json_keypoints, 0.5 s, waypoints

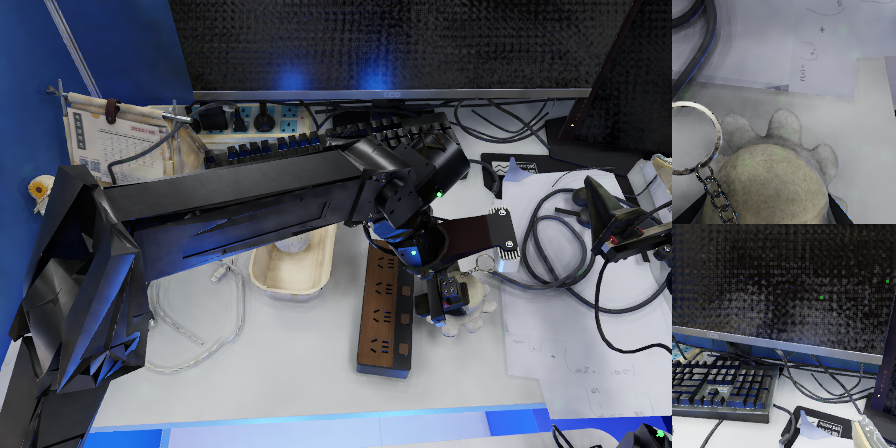R 283 -336 229, 97 26 0, 26 -97 -1, 87. L 241 -169 77, -15 -55 -82, -99 13 9, 52. Camera -39 4 602, 60 -4 -80, -7 -100 0
{"right": {"points": [167.0, -367.0, 229.2, 268.9, -284.1, 229.1, 296.8, -387.6, 228.2]}, "left": {"points": [258.4, -102.8, 175.7, 205.2, -164.3, 80.4, 276.1, -173.4, 73.8]}}

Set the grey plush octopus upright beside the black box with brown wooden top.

{"right": {"points": [167.1, -367.1, 230.3, 269.3, -284.6, 229.8, 296.8, -388.2, 228.6]}, "left": {"points": [251.0, -109.2, 161.6, 219.1, -172.9, 63.7, 250.9, -179.4, 62.9]}}
